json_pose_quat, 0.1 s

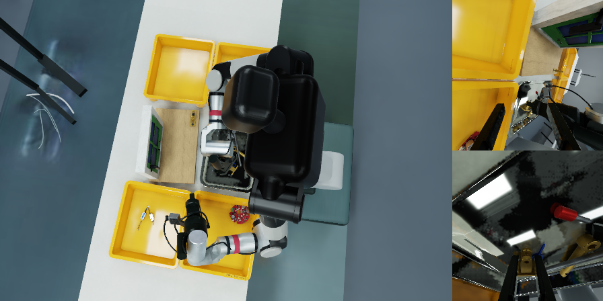R 146 58 23, -23 11 -97, -47 -88 1, 18. L 269 247 144, 23 -67 -71, 24 -67 70, 63. Camera 127 276 1457, 3 -20 -98, -99 -14 0
{"right": {"position": [0.146, 0.058, 0.023], "rotation": [0.024, -0.962, 0.241, 0.124], "gripper": 0.018}, "left": {"position": [0.269, 0.247, 0.144], "rotation": [0.376, 0.911, 0.156, 0.063], "gripper": 0.063}}

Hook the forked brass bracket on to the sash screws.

{"right": {"position": [0.146, 0.058, 0.025], "gripper": 0.000}}
